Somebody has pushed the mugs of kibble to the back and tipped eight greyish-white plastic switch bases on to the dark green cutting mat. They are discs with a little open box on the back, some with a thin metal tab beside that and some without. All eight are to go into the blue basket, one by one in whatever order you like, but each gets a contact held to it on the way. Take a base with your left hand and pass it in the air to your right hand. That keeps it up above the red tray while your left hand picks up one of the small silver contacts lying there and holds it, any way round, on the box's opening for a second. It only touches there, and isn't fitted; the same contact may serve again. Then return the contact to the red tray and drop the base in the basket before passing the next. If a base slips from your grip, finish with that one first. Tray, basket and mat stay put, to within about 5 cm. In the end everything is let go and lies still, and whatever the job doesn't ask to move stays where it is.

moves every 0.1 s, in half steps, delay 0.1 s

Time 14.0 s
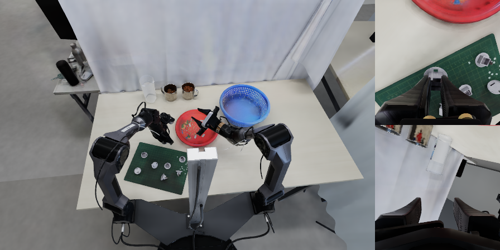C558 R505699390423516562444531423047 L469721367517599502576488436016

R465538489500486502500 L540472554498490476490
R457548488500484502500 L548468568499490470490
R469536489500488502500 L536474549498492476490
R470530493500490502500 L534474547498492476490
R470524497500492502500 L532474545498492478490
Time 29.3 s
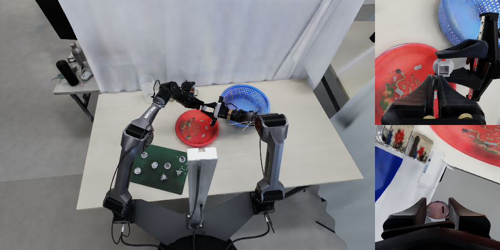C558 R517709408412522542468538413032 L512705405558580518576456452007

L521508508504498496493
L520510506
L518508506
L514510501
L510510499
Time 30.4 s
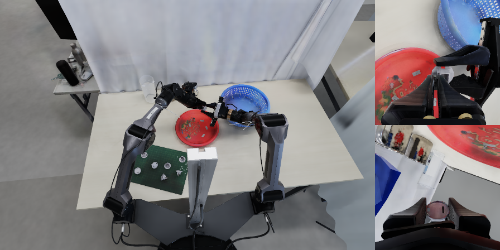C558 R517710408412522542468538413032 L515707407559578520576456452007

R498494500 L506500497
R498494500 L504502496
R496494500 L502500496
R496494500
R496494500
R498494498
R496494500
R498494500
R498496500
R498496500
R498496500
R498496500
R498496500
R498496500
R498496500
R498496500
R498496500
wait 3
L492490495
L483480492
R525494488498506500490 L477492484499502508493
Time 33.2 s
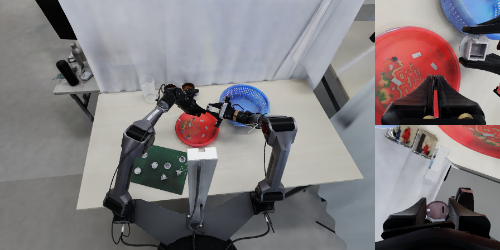C558 R526702404416522549460538416032 L512714396547587513578466448007

R590522526474540494490 L463546489511500531493
R584524527474538494490 L466536493512498527493
R583528533474538494490 L467544491510500527493
R583532537472540496490 L467550491510500527493
R579534535474538496490 L468546493510500525493
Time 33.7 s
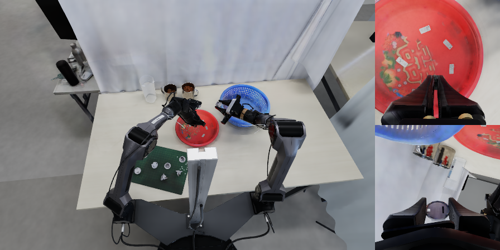C558 R538701409427528562446531422032 L507726388529595512581483444007

R585536539472540498490 L470552493510500525493
R589536544472542498490 L470558495512500525493
R581534539476538498490 L476548502510500519493
R587538541474542500490 L479538510509498513493
R593544544472546500490 L484528519507498507493
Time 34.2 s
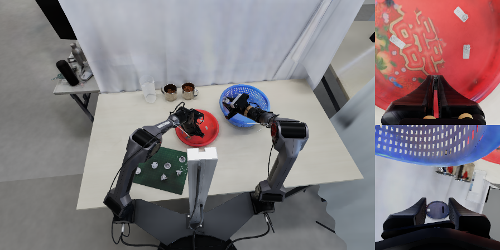C558 R549702416440536572431523431032 L504737382513598513581497441007

R579542535476538500490 L488514523508496503493
R583554533474538502490 L490510523506496501493
R589564536470542503490 L488510523506496499493
R580562529472536502490 L488508523506496499493
R584570529472538502490 L490506523506496499493
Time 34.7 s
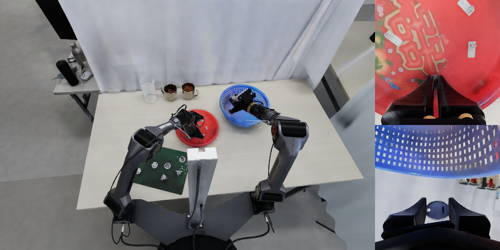C558 R560706423455544578418514445032 L503740382512598514581499442007

R586578531472540504490 L490502523506498499493
R580576525474536504490 L490500523506496499493
R575584520472534502490 L490500523506496499493
R567586514474530502490 L488500523506498499493
R563586511474528502490 L488500521
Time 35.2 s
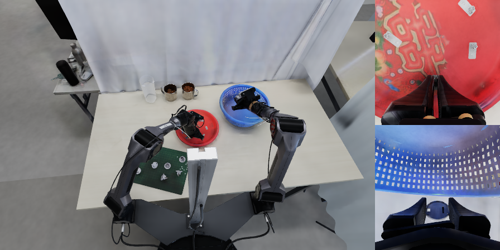C558 R568714429467551579409507458032 L504740383513598515581499442007

R558580507476526502490 L491500515
R554572505478522500490 L491502509
R546556498484518499490 L496500504
R543554496484516499490 L500500502500500500518
R541554493484514497490 L500500500500500500518
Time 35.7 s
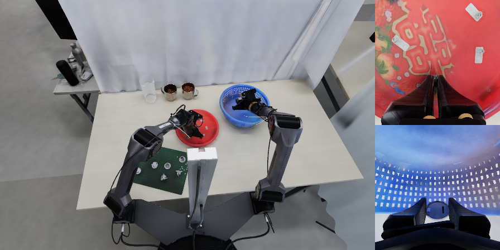C558 R572721432472555578406502465032 L502740384513598517582499443011

R541556493484514497490 L500500500500500500513
R539556491484512497490
R537556491484512497490
R539554491486512499490
R537550489486512497490
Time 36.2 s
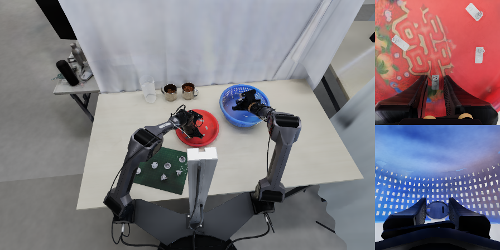C558 R573725433473558577406501466032 L502740384513598517582499443024

R535546489486512497490
R535538489488510497490
R533538489488510497518
R533538489488510497518
R533538489488510497515
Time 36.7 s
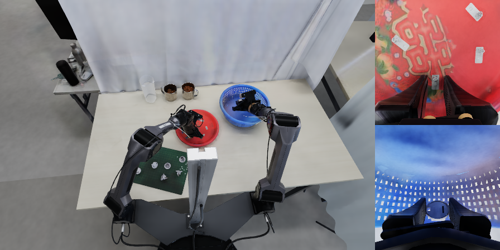C558 R574726433474559577405500467047 L502740384513598517582499443024

R529532488490508497500
R519520492494506497500
R506510495
R500506496
R498504496
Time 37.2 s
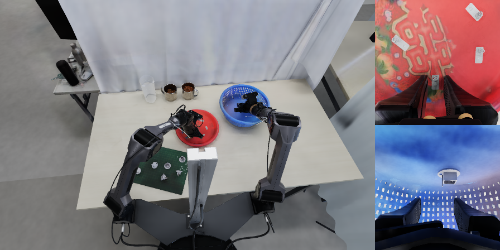C558 R577730432478562575404500472048 L502740384513598517582499443024

R498504496
R498502498
hold
hold
hold
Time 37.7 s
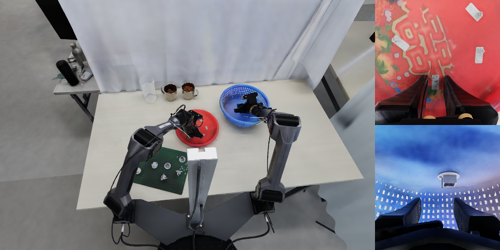C558 R578730431478562575404500472048 L502740384513598517582499443024

R498472500 L500480500
R498444500 L500462498
R482414494506494501500 L494444479498506504500
R464394493512488499500 L489430465496512506500
R447406489518482500500 L483438442493520507512
R431426484520478500500 L477456422491524511512
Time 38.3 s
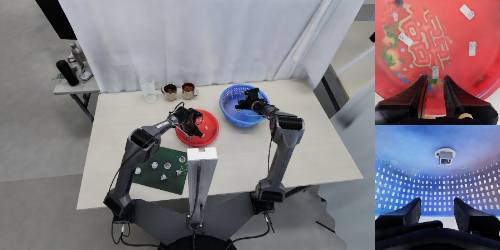C558 R575717430476559577405502468048 L500731382512598515579500439029

R427446482520476500500 L479472414489526511507
R425450484524474500500 L480484408487528513500
R423450483526474500500 L478488406487530513500
R427452486526476500500 L478492410489528511500
R429454486524478500500 L479500416489526511500
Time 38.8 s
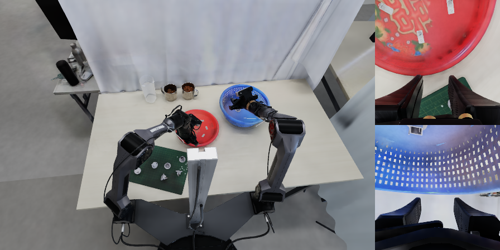C558 R560710427463549579412508453048 L496727365506600507567501426036

R439456489522480502500 L482506426491522509500
R447460489520482502500 L485508435491520509500
R455464490518484502500 L487508445493518507500
R463468491516486501500 L490504455494514505500
R472472494512490503500 L493502467496510504500
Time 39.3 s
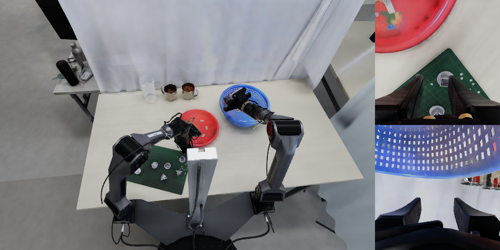C558 R552705425455542579417514446048 L492729355502600502558500418036

R476474496510492503500 L496502474498508504500
R478476496508494503500 L496502476498508504500
R476476496510494503500 L498502476498508504500
R476476494510492503500 L498502476498508502500
R478474494510492503500 L498504476498508502500
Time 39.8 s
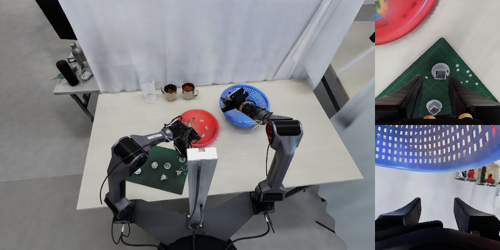C558 R548704424452538579420516443048 L491730350500600500554500416036

R478476494508492503500 L498504478498508502500
R484478497508494501500 L501502484
R486480497506496501500 L503498488
R490482497506496503500 L503496492
R492482499 L503496492
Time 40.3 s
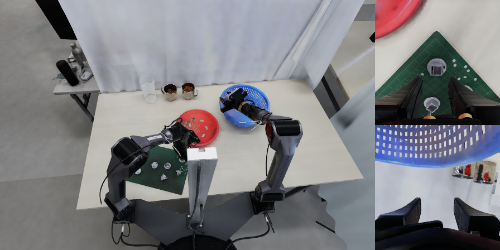C558 R546703424450537578421517441048 L490731348499600499552499414036

R494484499 L503496492
R494484499 L503498494
R496488500 L503498494
R498490500 L502498496
R498494500
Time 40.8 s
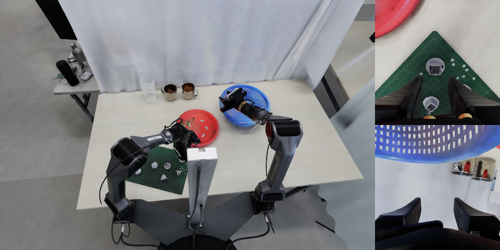C558 R545701423448535578421517441048 L490731347499600499551500414036

hold
hold
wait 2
L500520502
L500538504500498498500
L499548506
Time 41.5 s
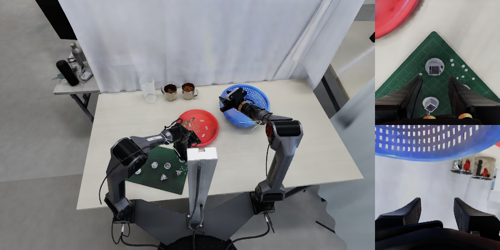C558 R545701423448534578422518441048 L491732348499600500551500414036

L500554504
L498542504
L498532502
L498522502
L498516502
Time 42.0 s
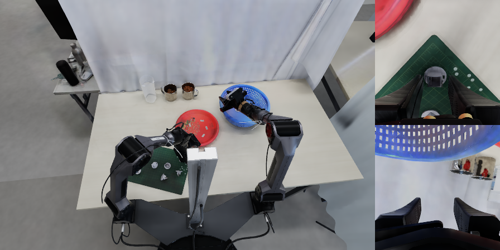C558 R545701423448534578422518441048 L491738348500600500550500414036

L496512500
L496510500
L496510500
L496508500
L498506500
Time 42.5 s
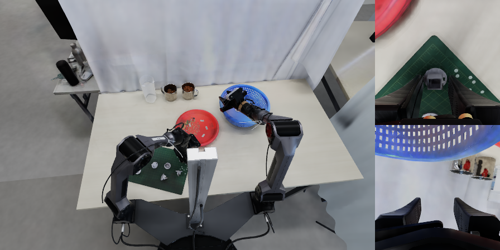C558 R545701423448534578422518441048 L491740348499600500550500414036

hold
L500502500500498500464
L500500500500500498464
L500470500500500498478
L500440500500500500483
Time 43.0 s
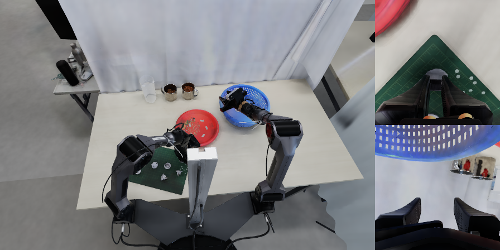C558 R545701423448534578422518441048 L491740348500600499551499414017

L500444500500500500483
L503432516501496494483
L505426533503492490490
L507418541503492486490
R491502493502498498500 L509422555504490480490
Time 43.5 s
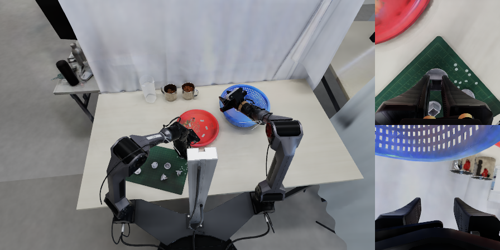C558 R545701423448534578422518441048 L491728352504600500554498416017

R483502485504494498500 L511430565502488476490
R474504478506492499500 L512436573502484474490
R479504482506494501500 L510454551502490482490
R466506471510490501500 L512462551502490482490
R453508458514484499500 L511466559500488480490
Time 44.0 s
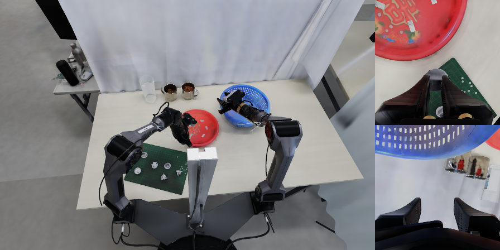C558 R542701421445532577424520438048 L492719364518598503561491421017

R440510447516478499500 L514460571500486474490
R432508444518476500500 L513456581500484472490
R432508444520478500500 L515456582502484472490
R435512442520478500500 L515456578502484472490
R434516444518478500500 L515454578500484472490
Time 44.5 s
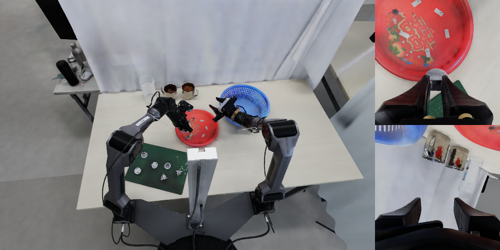C558 R528701409433522571436530429048 L495712381536593508568480429017

R432520444516478499500 L515454578501484470490
R434520448516478499500 L516454576501484470490
R455516464510486499500 L512466549502490480490
R460516473508488499500 L509472531501496486490
R460516479506490499500 L506478521501498490490
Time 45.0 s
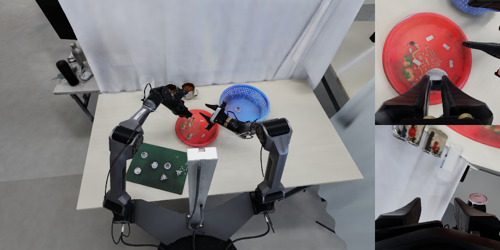C558 R516702400423515562446538425048 L497707395549586513571469437017

R458518478506490499500 L509478517501498492490
R461516483506492499500 L509480515501498492490
R469514487506494501500 L505480514501498494490
R475512492504496500500 L505482512
R484508497 L503484506
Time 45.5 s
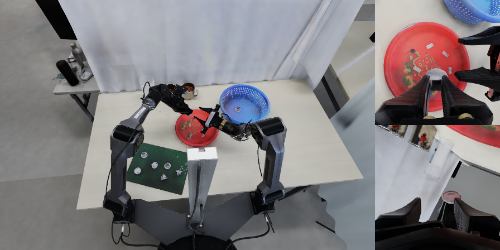C558 R508704396419513558451542423048 L498705398552584514571467438018

R486506501502498500500 L504486502
R486508503 L504486500
R482508502502498500500 L502486500
R480508502 L502486498
R484508505502498500500 L502488498
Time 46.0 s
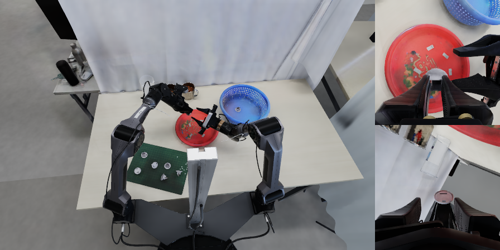C558 R505704396418512557453543423048 L498705398552584514571466438018

R492508503 L502488498
R498510504 L502490500
R498508502 L502494500
R498508502 L502496500
R498508502
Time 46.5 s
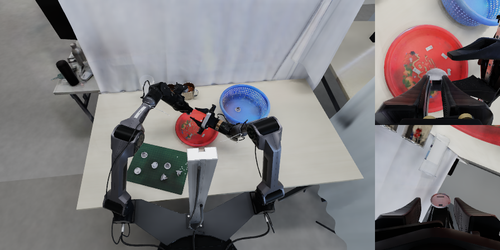C558 R504705396418512556453543423048 L498704398553584513570466438018

R500506502
hold
hold
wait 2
R490500505
R481502508
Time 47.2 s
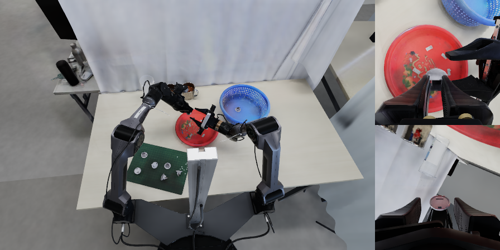C558 R504705397418511556453543423048 L498704398553584513570466438018

R477502510
R481506508
R485508509
R487510509
R487510509498502498500
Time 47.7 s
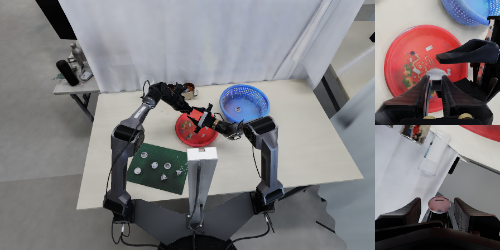C558 R500705399418510556453544423048 L498704398553584513570466438018

R489510507
R493510507
R494508505
R498508504
R498508502
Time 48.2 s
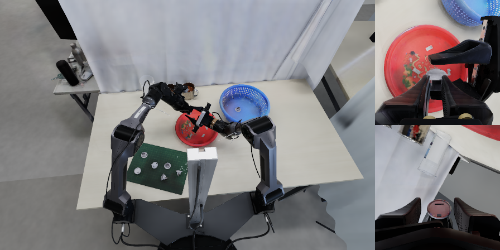C558 R498705400418509556452544424048 L498704398553584513570466438018

R500508502
R500508502
R500508502
R500508500
R500506500498500498460
R500504500498500500460
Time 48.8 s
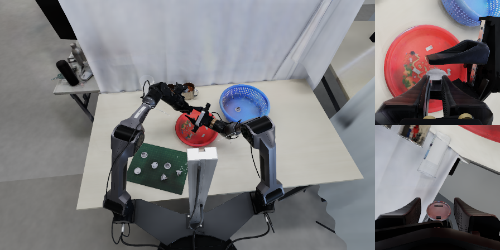C558 R498706400418511557453544424035 L498704398553584514570466438018

R500502500498500500465
R502502502500500500468
R502500502500500500468
R502500502500500500468
R500502500
L498500498500500498515
L498500498500500498515
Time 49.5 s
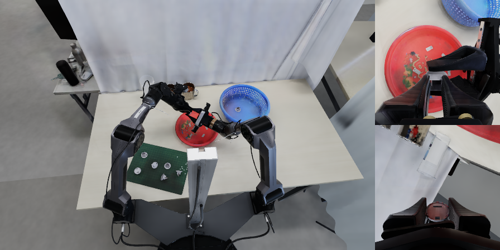C558 R497706400418511556453544423032 L498704398553584514571466438019

L488484495500500498512
L476470494
R516496505500500498490 L473480486499500506500
R531496511498500496490 L478494480499500510500
R554498521497500494490 L490534473498498520500
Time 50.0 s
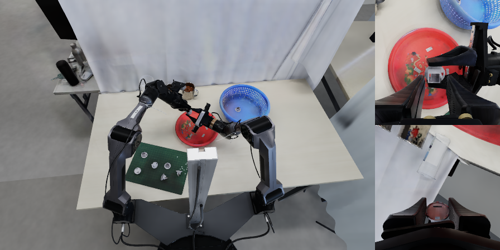C558 R499707401418512557453544423032 L495698397553583515571466438031

R572494526497498492490 L503568470498496528500
R572492528499498492490 L513582471500496528500
R574490528499498492490 L518588473502496528500
R574488528499498492490 L516588475502496528500
R572488526499500492490 L516582477504496528500
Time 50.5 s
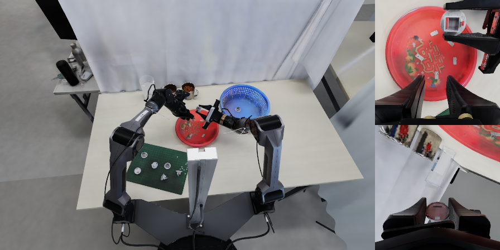C558 R514708407419518556456545422032 L497711391538591515577478440031

R557490519499500494490 L514584479502496528494
R537490511 L512582479502496526494
R523490508 L509574483500496522500
R518490506500498498490 L507564485500498520500
R516490505 L507552489501500516500
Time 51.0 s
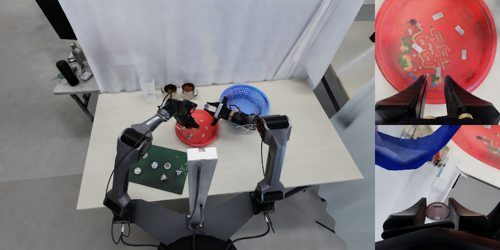C558 R522707410420522556458545421032 L500723386523596516581491443026

R512492503 L503538492501500512500
R506492503 L503534494501500510500
R504492500 L503534494501500510500
R502492500 L503536492501502510500
R502492500 L503536490501502510500
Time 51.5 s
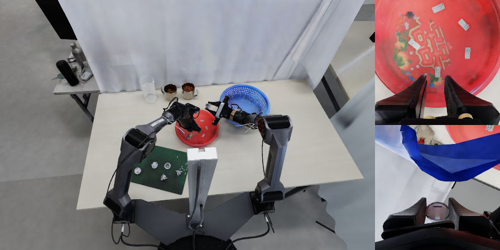C558 R523707410419522555458545421032 L501727385517597517582495443026

R502492500 L503534492501502510500
R502492500 L503534492501500510500
R502494500 L501530494499502508500
R502496500 L500524496
L500520496
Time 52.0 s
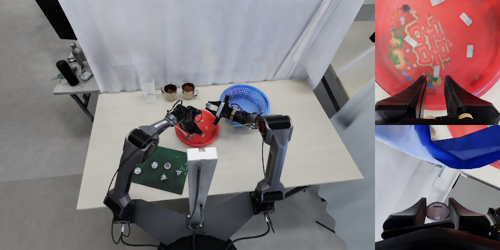C558 R523706410419522555458545421032 L501731384514598517583498444026

L500516498
L500516498
L500516498
L500514498
L500508500
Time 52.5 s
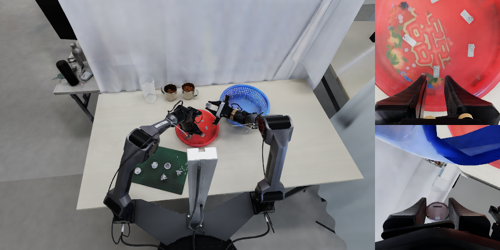C558 R524706410419522555458545421032 L501732384513598516582499443026

L498504498
L498502500
hold
hold
hold
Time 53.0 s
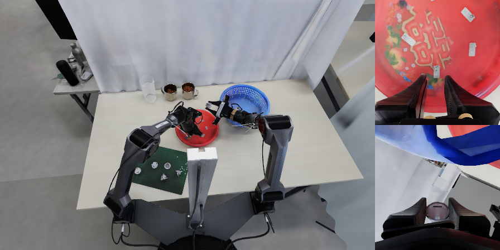C558 R524706410419522555458545421032 L501733383512598516582499443026

L502516500
L504532502
L506540503
L506542503
L506530503
L504520502
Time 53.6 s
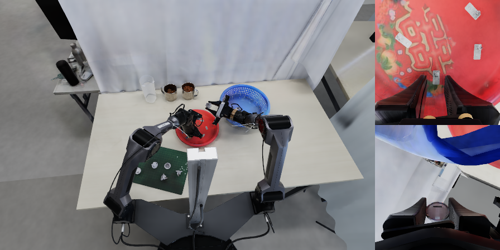C558 R524706410419522555458545421032 L502739384512598516582499443026

L502510502
L502506502
hold
hold
hold
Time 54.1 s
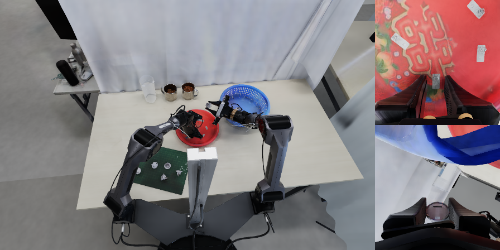C558 R524706410419522555458545421032 L502741384512598516582499443026

hold
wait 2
R501510490 L500500500502500500474
R502522480 L500500500502500500474
R503530470 L491480485500500500489
R503532468 L480460470500500500493
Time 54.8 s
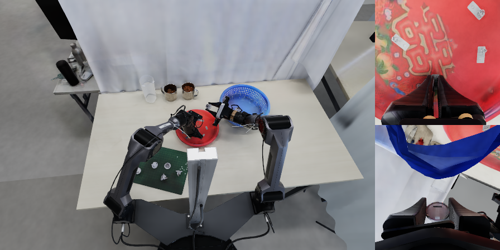C558 R524708409420523555459545421032 L502741384512598517582500443007

R502522480 L486432477499502492493
R501514490 L497410492499502484493
R500508496 L502424500499502484493
R500506498 L511430517498502478493
R500508498 L521430534499502470493
